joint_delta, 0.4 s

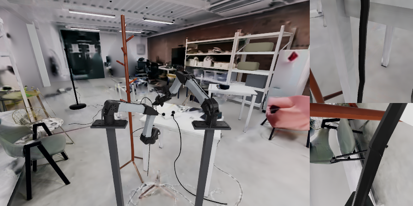R joints 28 150 97 15 -37 55, 488 63 954, 27 82 -50, 0 -52 -85, 4. L joints -51 199 91 81 -55 -22, 361 80 704, 96 12 -26, 12 -99 -1, 81. Camera -741 4 1407, 94 3 -34, 3 -100 0

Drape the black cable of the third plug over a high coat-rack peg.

R500500500500500500496 L540519554484552535483
